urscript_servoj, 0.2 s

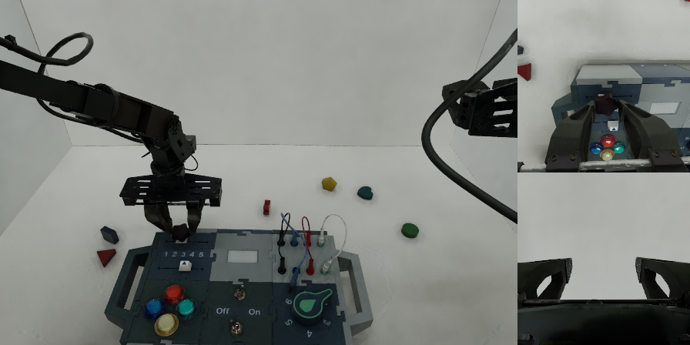R joints 6 -52 61 0 4 -2, 301 -264 360, 96 13 -23, -14 99 -1, 67. L joints -27 7 32 1 50 -24, 298 149 114, 1 -1 -100, -6 -100 1, 30. Camera -109 29 564, 78 -2 -63, -3 -100 0
servoj([0.1120, -0.9097, 1.0588, -0.0084, 0.0681, -0.0410]) # right
rq_move(0) # right
servoj([-0.4699, 0.1197, 0.5535, 0.0161, 0.8728, -0.4273]) # left
rq_move(139) # left

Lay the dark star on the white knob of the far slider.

servoj([-0.4694, 0.1229, 0.5515, 0.0164, 0.8765, -0.4276]) # left
rq_move(156) # left
